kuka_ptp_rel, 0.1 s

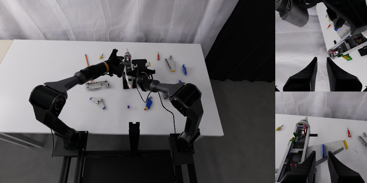R joints 37 106 -60 85 -32 -61, 412 -50 152, 85 10 -51, 11 -99 0, 25. L joints -26 92 -53 51 -17 43, 410 59 224, 73 -56 -40, -33 23 -92, 19. Camera -191 -29 918, 49 -1 -87, 2 -100 2

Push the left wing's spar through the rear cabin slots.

R: PTP_REL {A1 -0.30, A2 -0.07, A3 -0.02, A4 -0.38, A5 0.10, A6 0.09}
R: GRIP(26.3)
L: GRIP(19.5)
